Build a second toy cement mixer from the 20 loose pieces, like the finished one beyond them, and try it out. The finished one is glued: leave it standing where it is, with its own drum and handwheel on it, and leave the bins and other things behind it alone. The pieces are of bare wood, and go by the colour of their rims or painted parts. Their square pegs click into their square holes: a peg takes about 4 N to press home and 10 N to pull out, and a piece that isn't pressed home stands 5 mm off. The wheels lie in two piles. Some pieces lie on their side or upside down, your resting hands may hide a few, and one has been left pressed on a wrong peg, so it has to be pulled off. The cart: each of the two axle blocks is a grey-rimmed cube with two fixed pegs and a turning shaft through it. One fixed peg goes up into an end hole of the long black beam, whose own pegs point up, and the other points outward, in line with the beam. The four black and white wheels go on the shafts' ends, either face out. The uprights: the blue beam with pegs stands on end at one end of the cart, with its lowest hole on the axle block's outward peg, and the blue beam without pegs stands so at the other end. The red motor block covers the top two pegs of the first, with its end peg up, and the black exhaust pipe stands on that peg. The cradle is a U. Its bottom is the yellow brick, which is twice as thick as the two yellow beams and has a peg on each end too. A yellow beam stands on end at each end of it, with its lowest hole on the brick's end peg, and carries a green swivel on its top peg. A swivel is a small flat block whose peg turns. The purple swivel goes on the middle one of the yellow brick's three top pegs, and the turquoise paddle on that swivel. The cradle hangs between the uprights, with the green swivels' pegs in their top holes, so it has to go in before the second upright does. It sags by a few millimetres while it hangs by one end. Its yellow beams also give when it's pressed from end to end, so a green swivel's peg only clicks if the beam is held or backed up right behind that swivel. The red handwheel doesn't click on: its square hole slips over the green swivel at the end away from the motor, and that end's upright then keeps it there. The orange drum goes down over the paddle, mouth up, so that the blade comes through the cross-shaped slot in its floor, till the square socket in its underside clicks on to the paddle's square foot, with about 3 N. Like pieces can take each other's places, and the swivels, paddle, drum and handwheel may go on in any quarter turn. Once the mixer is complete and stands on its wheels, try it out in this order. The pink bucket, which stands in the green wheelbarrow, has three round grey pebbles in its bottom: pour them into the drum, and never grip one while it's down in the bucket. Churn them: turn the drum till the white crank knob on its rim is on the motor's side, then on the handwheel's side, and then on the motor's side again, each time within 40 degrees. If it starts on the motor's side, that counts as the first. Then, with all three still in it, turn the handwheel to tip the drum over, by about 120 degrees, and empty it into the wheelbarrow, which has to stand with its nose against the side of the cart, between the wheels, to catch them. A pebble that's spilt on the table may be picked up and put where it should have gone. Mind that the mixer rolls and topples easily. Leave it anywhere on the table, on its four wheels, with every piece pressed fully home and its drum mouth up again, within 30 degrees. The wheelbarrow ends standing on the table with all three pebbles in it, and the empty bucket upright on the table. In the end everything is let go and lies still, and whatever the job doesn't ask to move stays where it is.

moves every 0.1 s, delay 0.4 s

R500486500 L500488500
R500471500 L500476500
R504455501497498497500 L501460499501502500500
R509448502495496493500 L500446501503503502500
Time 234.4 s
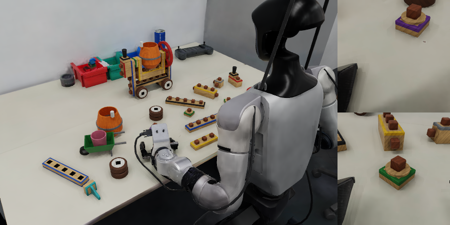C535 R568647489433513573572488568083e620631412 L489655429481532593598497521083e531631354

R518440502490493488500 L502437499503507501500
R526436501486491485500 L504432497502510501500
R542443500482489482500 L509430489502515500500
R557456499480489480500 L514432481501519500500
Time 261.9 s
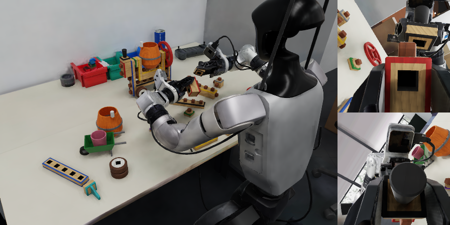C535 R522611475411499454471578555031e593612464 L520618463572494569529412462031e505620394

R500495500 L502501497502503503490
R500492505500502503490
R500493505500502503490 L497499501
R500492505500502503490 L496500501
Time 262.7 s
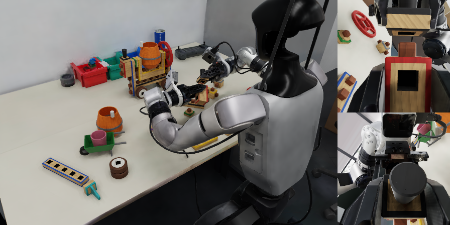C535 R523615467418505444465574558031e594612464 L527620457585502552531419451031e502618393

R501493506500502503490 L496499501
R501493506500502502490 L496500501
R500493505500502502490 L496500501
R501493505499502502490 L496500501
R501493506500502503490 L496499501
R500493506500502503490 L496499501
R500493506500502503490 L496499501
R501493505 L497499501
R501494505 L497499501
R501493505 L497499501
R501494506 L498500501
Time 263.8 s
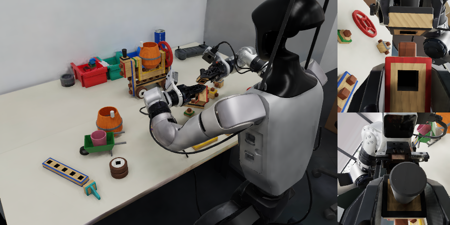C535 R523615467418505444465574558031e594612464 L527621457585502552532419451031e502618393

R501494506 L498500501
R501494506 L498499500
R501494506
R501494505
R501495505
R500496503
R500498502
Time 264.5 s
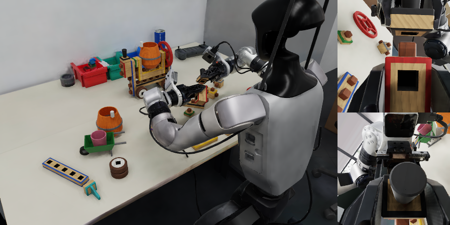C535 R523615467418505444465574558031e594612464 L527620457585502553532419451031e502618393

R500498502
R500498502
R500498502
R497501499499500500490
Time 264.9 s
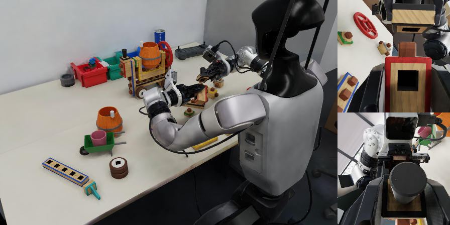C535 R523614468417504444465573558031e594612464 L526620457585502553532419451031e502618393

R495504496499499499490
R494505496
R496504497
R497504498
R498503498
R499504496
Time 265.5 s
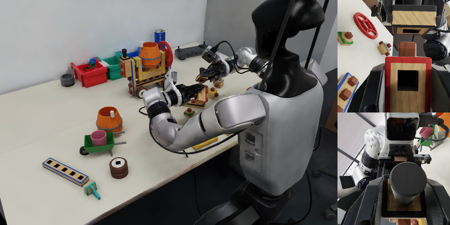C535 R522614467417503444464574556031e593612464 L526620457585502553532419451031e502618393

R499504495
R499504494
R500502494
R500501495
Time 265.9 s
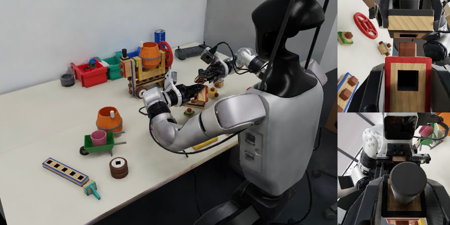C535 R521615466417504444465574557031e593613463 L526620457585502553532419451031e502618393

R500500496
R500500496
R500501496
R500501497
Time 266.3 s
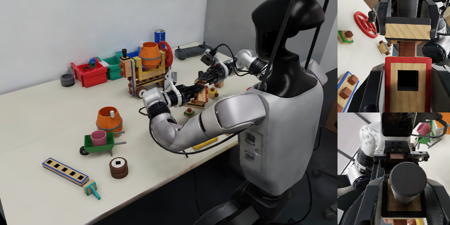C535 R521616466417504445465574558031e593614463 L526621457585502553532419451031e502618393

R500501497
R500501497
R500501497
R500501497
R500502497
R500501497
R500501497
R500502497
R500502497
R500502497
R500502497
R500502497
R501502497
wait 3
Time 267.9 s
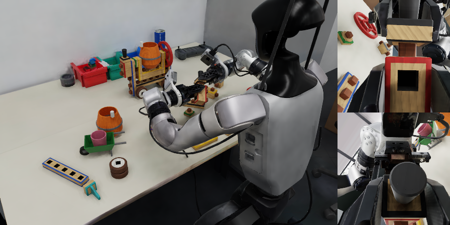C535 R521616465417503444464574557031e593614462 L526620458585501553533420450031e502618393

hold
R500502498499499499490 L500500500
R500503497 L500498501501500500490
R500505495 L500497502
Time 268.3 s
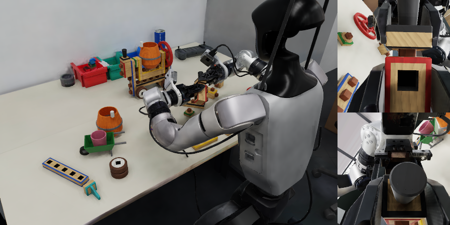C535 R521616464417503444464574557031e593614462 L526620457585502553532419451031e502618393

R500505494499499499490 L500495502502500500490
R499506493 L500494503
R499506493499499498490 L500492503504499500490
R499505495 L499492503504499500490
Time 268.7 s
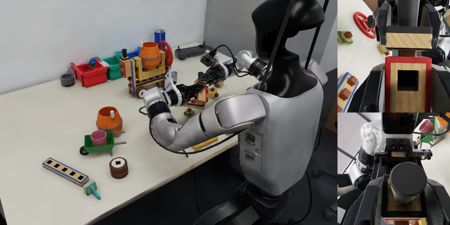C535 R521616464418503444464574557031e593615462 L527620457585502553532419451031e502618393

R498504495 L499492503504499500490
R499504496 L499492504504500500490
R499504496 L499492504504500500490
R499504496 L499492504504500500490
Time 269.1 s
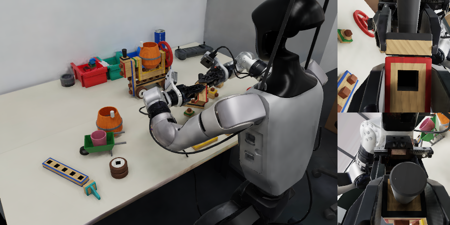C535 R521617463418503443464574557031e593615462 L527620457585502553532419452031e502618393

R499504495 L499492504504499500490
R499504495 L499492504504499500490
R499503496 L499492504504499500490
R499500499499499500490 L499496502503499500490
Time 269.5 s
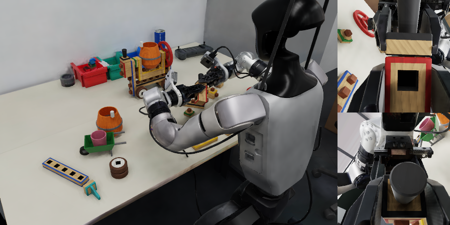C535 R521617463418504443464574557031e593616462 L527621457585502552532418452031e502618393

R499498502500500500490 L499500501501499500490
R499498501
hold
hold
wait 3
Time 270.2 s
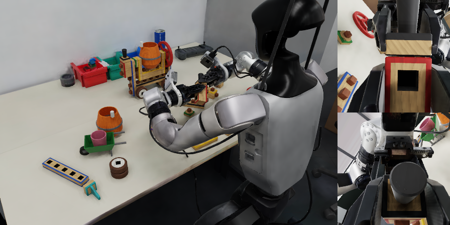C535 R521617463418504443465575556031e593615462 L527620457585501553532419451031e502618393

L499500501501500501515
L499500501500500501515
L499500500500500501513
L501502498
L501503498
L502503497
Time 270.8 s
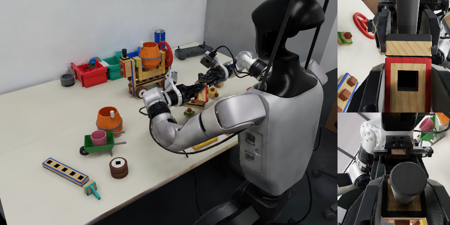C535 R521617463418504443465575556031e593615462 L526620458584501554533420449043e502618393

L502503497
L502503497
L502503497
L502503497
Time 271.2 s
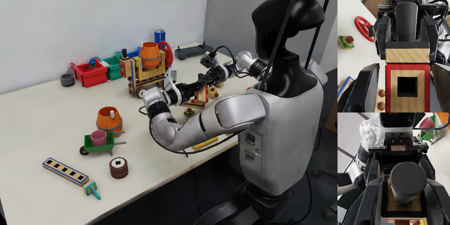C535 R521617463418504443465575556031e593615462 L526619458584501554533420449044e502618393

L502503497
L502503497
L502503497
L502502498
L501502498
L500502499
hold
